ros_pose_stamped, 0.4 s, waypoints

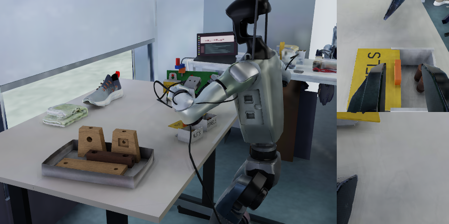R 247 -173 67, 52 59 -61, 85 -30 43, 73. L 212 -37 92, -12 -87 -47, -99 13 1, 24. Camera -339 1240 549, 45 -83 -33, -88 -47 0
right_pose: {position: {x: 0.2465, y: -0.1726, z: 0.0666}, orientation: {x: -0.677, y: -0.590, z: -0.435, w: 0.058}}
right_gripper: {position: 0.0735}
left_pose: {position: {x: 0.2119, y: -0.0367, z: 0.0925}, orientation: {x: 0.567, y: -0.644, z: 0.336, w: 0.389}}
left_gripper: {position: 0.0245}

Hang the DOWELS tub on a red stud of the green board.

right_pose: {position: {x: 0.1851, y: -0.1294, z: 0.0630}, orientation: {x: -0.654, y: -0.574, z: -0.381, w: 0.314}}
right_gripper: {position: 0.0746}
left_pose: {position: {x: 0.2118, y: -0.0368, z: 0.0926}, orientation: {x: 0.567, y: -0.644, z: 0.336, w: 0.389}}
left_gripper: {position: 0.0239}
